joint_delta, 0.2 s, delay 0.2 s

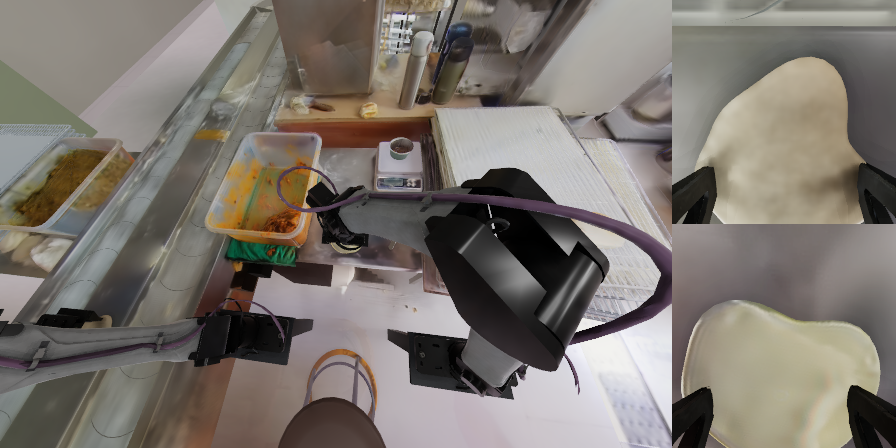R joints 49 118 73 -38 9 48, 278 28 -26, 21 0 -98, 0 -100 0, 76. L joints 99 113 76 -42 2 8, -57 650 14, 0 20 -98, 100 1 0, 77. Camera 59 0 516, 43 11 -90, 10 -99 -7

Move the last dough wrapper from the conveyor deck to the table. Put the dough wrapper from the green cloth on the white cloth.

R501476521450501501499 L496484532443499501498
